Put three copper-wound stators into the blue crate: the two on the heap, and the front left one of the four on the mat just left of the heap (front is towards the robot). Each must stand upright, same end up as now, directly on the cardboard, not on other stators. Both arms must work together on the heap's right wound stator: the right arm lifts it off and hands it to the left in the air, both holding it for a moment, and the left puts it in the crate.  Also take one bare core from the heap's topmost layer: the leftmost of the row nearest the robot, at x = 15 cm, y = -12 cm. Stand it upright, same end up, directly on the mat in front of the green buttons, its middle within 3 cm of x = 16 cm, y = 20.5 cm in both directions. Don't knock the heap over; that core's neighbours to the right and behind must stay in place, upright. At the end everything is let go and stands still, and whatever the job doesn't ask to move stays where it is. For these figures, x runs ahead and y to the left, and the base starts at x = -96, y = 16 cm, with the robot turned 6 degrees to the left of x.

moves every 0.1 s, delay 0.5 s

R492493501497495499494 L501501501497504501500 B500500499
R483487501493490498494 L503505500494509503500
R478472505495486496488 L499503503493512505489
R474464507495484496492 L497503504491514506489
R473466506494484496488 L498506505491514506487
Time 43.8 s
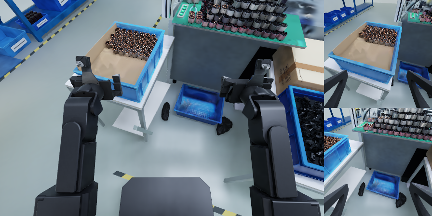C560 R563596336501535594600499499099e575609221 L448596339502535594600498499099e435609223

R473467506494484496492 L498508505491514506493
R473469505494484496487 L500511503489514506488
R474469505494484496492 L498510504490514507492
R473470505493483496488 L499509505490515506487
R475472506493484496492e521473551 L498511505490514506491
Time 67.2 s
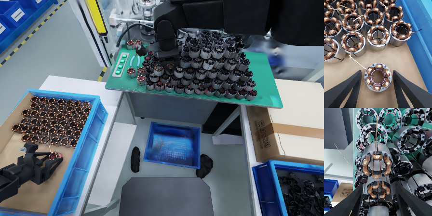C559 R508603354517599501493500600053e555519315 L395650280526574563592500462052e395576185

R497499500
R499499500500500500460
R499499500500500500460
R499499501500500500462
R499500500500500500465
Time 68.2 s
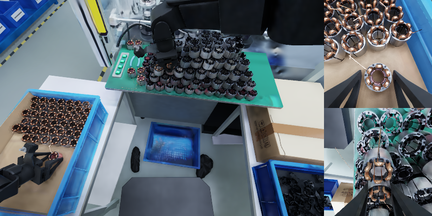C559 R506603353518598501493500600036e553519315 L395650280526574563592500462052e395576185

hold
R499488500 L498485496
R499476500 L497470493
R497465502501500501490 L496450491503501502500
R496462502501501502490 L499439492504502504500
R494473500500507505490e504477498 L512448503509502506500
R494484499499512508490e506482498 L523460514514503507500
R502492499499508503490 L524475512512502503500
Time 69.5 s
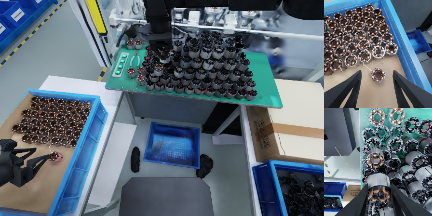C559 R501588353511599499503500600035e554509315 L398628279522569569592509462052e397569175

R490505491496515510490e512504500 L535483521515502504500
R490506489495515510490e512506500 L536482520515501503500
R492506492497515509490 L536482520515501503500
R492505490496515511490 L536482520515502503500
R491504490495515511490 L535482520515502503500
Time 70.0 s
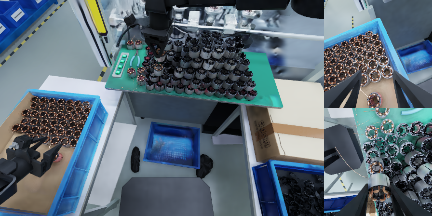C559 R496587353496600497530504595035e558508315 L409621288517553583589528464052e407578174

R489504490496515510490 L534482520515502504500
R488503491496515510490 L535483519515502503500
R489503489496514511490 L534482519515501503500
R490503491497515511490 L533483519515501503500
R491503491496515511490e516525499 L534483519515502503500
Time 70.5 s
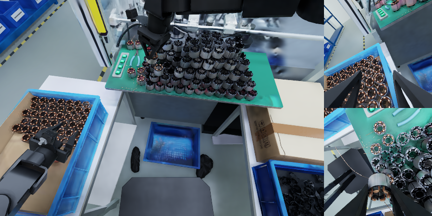C559 R489587351477597498555515582035e562511315 L422615299514533593584545471052e417589177

R489503490496514511490e514529498 L532486519514501503500
R487503489495515512490 L531489520512501502500
R488502490495515511490 L530492520511501502500
R489500492497515511490 L527490522510501502500
R489501492497515511490e509540494 L526491523507500501500
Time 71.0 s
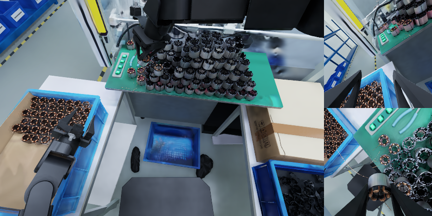C559 R483588350460592504573529563035e566517315 L437607309515508599577561483052e427597184

R489502490496513510490e507545492 L523490524504500500500
R488503490496512511490 L520490522
R490500492498509508490 L514492516502500499500
R488497492498508508490 L512494513
R486497491498509508490 L511498511
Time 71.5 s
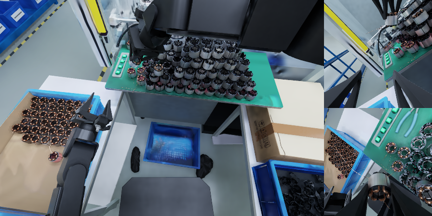C559 R476588348448584514580543541035e569527314 L449600318517489598572569495052e435604194

R485500488497507508490e493536489 L510495510
R487499488497503506490e494530491 L507496506
R488499490497505507490 L505500502
R489498493498507507490 L503501500
R487496492498507508490 L503501500
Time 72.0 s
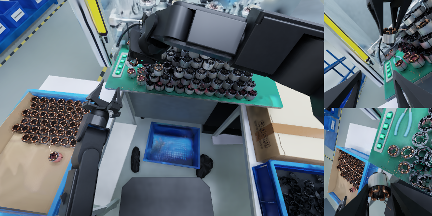C559 R473589348441577526581555519035e571544311 L457595329518484597571570498052e439608205

R488500489498504506490 L503501500
R489499490498505506490 L503501500
R490497493498507507490 L503500500
R490498492498504506490e491522489
R493499491498500503490e494514493
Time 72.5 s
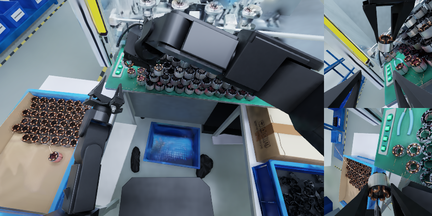C559 R470589347439572533577563507035e569556307 L458594331518484597572570499052e440609208

R495497495
R497496497
R497496497
R497496497
R497498497
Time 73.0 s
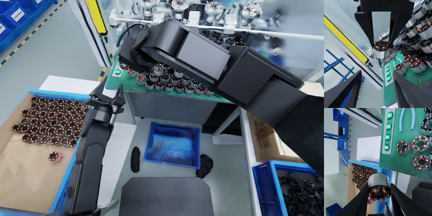C559 R467590345438569537573568498035e565564304 L459594331517484597572569499052e441609208

R498500497
hold
hold
hold
hold
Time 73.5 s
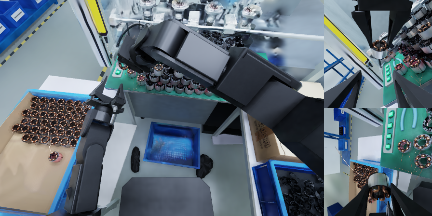C559 R466589345437568537573569498035e565565303 L459594331517484597572569499052e441609208

L503498509
L507497518
L508495523
L507498521499500500500
L503502513
L502501510
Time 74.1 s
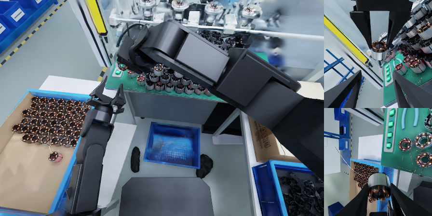C559 R466589344436568537572569498035e564566303 L459594331517484597572569498052e441609209

L502502510
L502501511
L501501509
L501502508
L501503508
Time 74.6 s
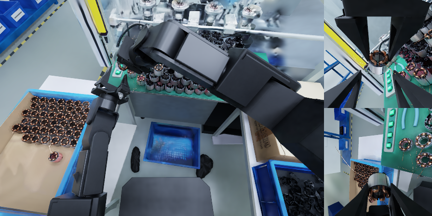C559 R466589344436568537572569498035e564566303 L462592340517484597572569499052e442610217

L501502509
L501501508
L500502505
L501502502e495499503
L500503501
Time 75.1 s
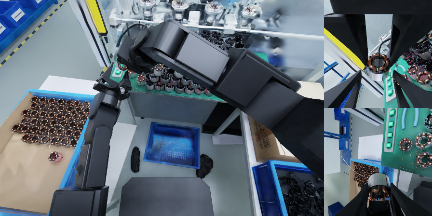C559 R466589344436568537572569498035e564566303 L463591344517484597572569499052e443611221

L499503501
L495503501
L495503501
L495501501500500501460
L495501501500500501460
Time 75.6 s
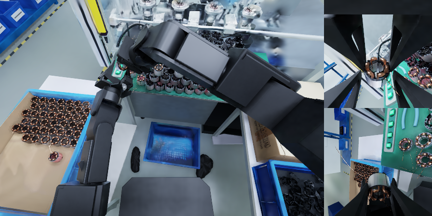C559 R466589344436568537572569498036e564566303 L464591346517484597572569498052e443611223

L497501501500500501462
L499502500499500500466
L499502500499500500466
L499501500500500500466
hold
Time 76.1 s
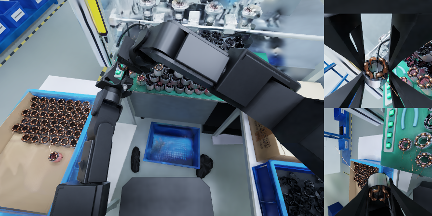C559 R466589344436568537572569498036e564566303 L464591346517484597572569499037e442611224

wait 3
R500499500500500500518
R500499500500500500518
R500500500500500500516
L501495499
L501493499
L501495499
L501497499
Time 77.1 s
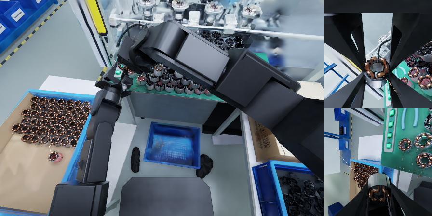C559 R466589344436568537572569498042e564566303 L464592346518485597572570498036e442611224

L500497500
L500497500
R510491496 L495502489
R519482491 L490506479500499499490
R526475489502498502500 L480511473498497498490
R533479491502498501500 L472514473497496497490
R538486494501497500500 L467507479498494495490
R537486494502495500500 L466504482497493494490
R540488497502496499500e539493492 L466504483497492494490
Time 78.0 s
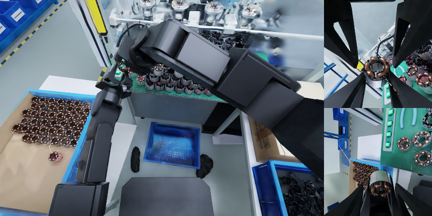C559 R467588342437569536573569497051e566566303 L463593345518485597572569498036e441610222

R539489496502495500500e538494490 L465505482497492494490
R536490496502496501500 L465506482496492493490
R540494494501496499500 L466506483496493494490
R540493495501495499500 L466505483497493494490
R539493494501495499500 L465505482496492494490
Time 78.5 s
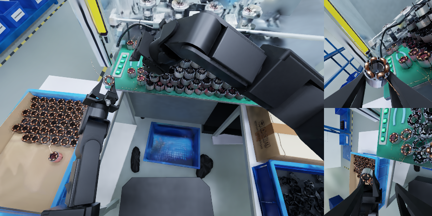C559 R482582337434568531572569501051e581564301 L451599334508489599579561501036e440609209

R539492496501496499500e536490482 L465506482496492494490
R538491495501495500500e534491480 L466504482497493494490
R538492496502496500500 L465505483496493494490e491493485
R541496495501497499500 L465505482496492494490
R540496494501497499500 L466505482496493495490
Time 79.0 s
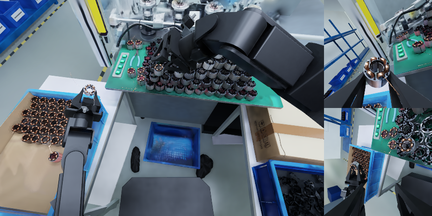C559 R497579334431568525571570509051e597560296 L436602327496495600586551507035e440607201

R539496493500496499500 L466505482496492494490
R539497492499496499500 L465505482496492495490
R540497493499497499500e526494472 L465504482497493494490
R540497493499497499500e524495471 L465505482496493494490
R538498494500497499500 L464506482495492495490
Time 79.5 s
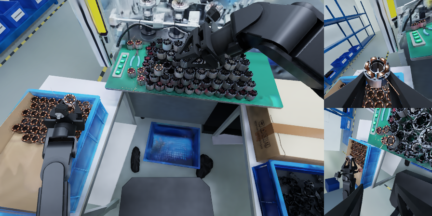C559 R515574331428567518570569518051e614553286 L419607318481505598591538516035e438605194

R540498496500497499500 L465507482496493494490
R542497497500498499500 L465509482496493494490
R543500498498499499500 L463510481494492495490
R543499497498498499500 L463512481494492493490
R540499499499499499500e514493476 L463511481495492493490
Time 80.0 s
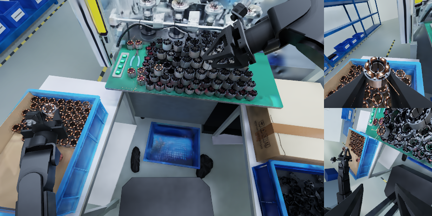C559 R532571326427567510567569526051e627549275 L403610310469515594593527526035e437603190

R537499500499500499500e511494479 L462511480495492494490
R523501501 L464512480495492494490
R514502503499503498500 L463512479494492494490
R507502502 L463511480495492493490
R506502501 L462510480495492493490
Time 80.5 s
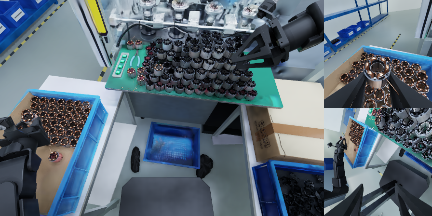C559 R548568322426567502564569534051e636543264 L387612302461525589592516536035e434601187

R505502501 L464514480495492493490
R505502501 L464516481495493494490
R505502501 L469523483495493494490
R505502501 L471527485496494496490
R503501500 L481534489497496496490
